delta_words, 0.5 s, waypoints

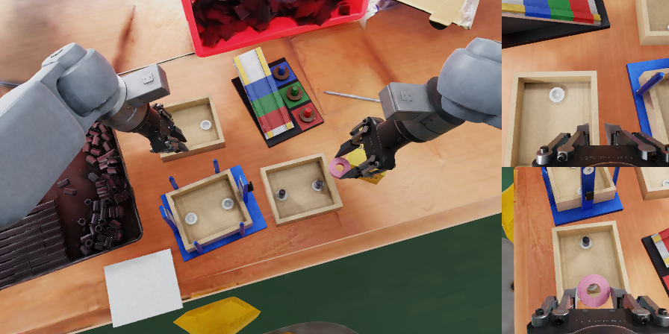R 166 725 274, -41 91 -5, -14 0 99, 39. L -134 782 342, 34 94 9, 26 0 -97, 20. Camera 837, 0 94 35, 100 0 0

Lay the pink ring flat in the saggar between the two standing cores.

R left 64 down 77 near 12 tipaway 0 close 39 L left 1 down 1 near 1 tipaway 0 close 1
